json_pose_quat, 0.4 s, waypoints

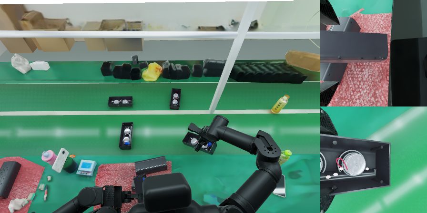R 489 -286 142, 21 7 -98, 79 -60 12, 92. L 171 147 146, 14 -41 -90, 3 91 -41, 101. Camera -59 16 1244, 63 -4 -77, -7 -100 -1
{"right": {"position": [0.489, -0.286, 0.142], "rotation": [0.013, 0.888, 0.446, 0.109], "gripper": 0.092}, "left": {"position": [0.171, 0.147, 0.146], "rotation": [0.070, 0.001, 0.975, -0.209], "gripper": 0.101}}

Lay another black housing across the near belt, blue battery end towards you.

{"right": {"position": [0.529, -0.289, 0.132], "rotation": [0.031, 0.936, 0.310, 0.163], "gripper": 0.051}, "left": {"position": [0.170, 0.148, 0.145]}}
